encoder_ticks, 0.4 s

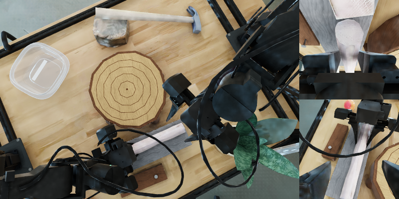R joints 22 85 74 -33 5 6, -145 -60 245, -19 70 -69, 97 25 -2, 58. L joints -21 96 52 -8 -14 -19, -149 77 77, -5 -64 -77, 100 -7 -1, 30. Camera -116 4 712, 13 -7 -99, -46 -89 0
2302,3014,2894,1673,2104,2115,58,1813,3141,2636,1954,1888,1837,30

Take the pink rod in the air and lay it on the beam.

2266,2946,2813,1770,2021,2028,58,1811,3154,2621,1986,1885,1834,0
